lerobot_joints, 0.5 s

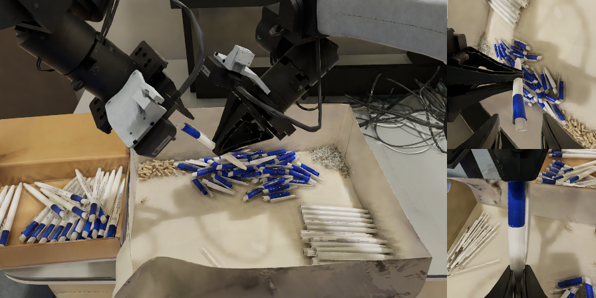R joints 23 134 121 -77 -56 -83, 363 -23 142, -33 76 -55, 94 33 -10, 8. L joints -31 107 99 -54 26 118, 350 33 197, 14 -60 -79, -36 72 -60, 33. Camera -34 -11 492, 74 -3 -67, -7 -100 -3
{"right_j1.pos": 23.3, "right_j2.pos": 134.4, "right_j3.pos": 121.5, "right_j4.pos": -77.1, "right_j5.pos": -56.2, "right_j6.pos": -82.9, "right_grip.pos": 8, "left_j1.pos": -31.4, "left_j2.pos": 106.8, "left_j3.pos": 99.1, "left_j4.pos": -53.9, "left_j5.pos": 25.9, "left_j6.pos": 118.1, "left_grip.pos": 33}

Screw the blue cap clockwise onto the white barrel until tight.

{"right_j1.pos": 23.3, "right_j2.pos": 134.1, "right_j3.pos": 121.1, "right_j4.pos": -76.8, "right_j5.pos": -56.5, "right_j6.pos": -82.1, "right_grip.pos": 0, "left_j1.pos": -31.2, "left_j2.pos": 106.5, "left_j3.pos": 99.6, "left_j4.pos": -54.6, "left_j5.pos": 26.1, "left_j6.pos": 90.7, "left_grip.pos": 47}
